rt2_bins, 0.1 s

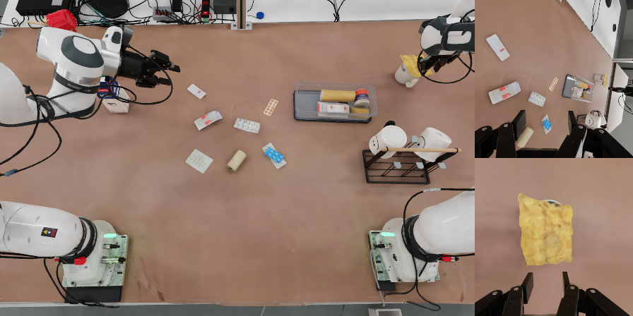R 599 -690 151, 3 -19 -98, 20 -96 19, 44. L 485 236 289, 20 -74 -64, 18 -61 77, 62. Camera -85 18 1038, 36 1 -93, 0 -100 -2

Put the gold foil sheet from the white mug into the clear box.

0 128 128 128 128 128 128 129 128 128 128 128 128 128 76
